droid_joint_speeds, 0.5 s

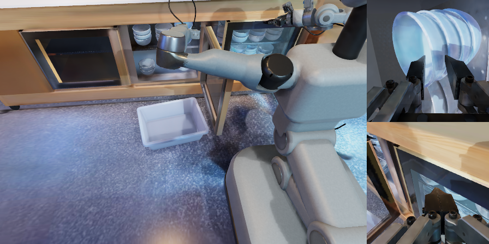R joints -132 -39 98 116 106 -12 19, 574 6 625, 68 61 -41, 67 -74 0, 0. L joints 130 17 -79 -87 -8 3 5, 697 436 532, 90 -13 -41, -40 6 -91, 23. Camera -556 560 1198, 63 -6 -77, -10 -100 0

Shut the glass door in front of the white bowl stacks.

[0.00, 0.00, 0.00, 0.00, 0.00, 0.00, 0.00, 1.00, 0.24, 0.09, -0.03, 0.10, -0.03, 0.01, -0.58, 0.76]
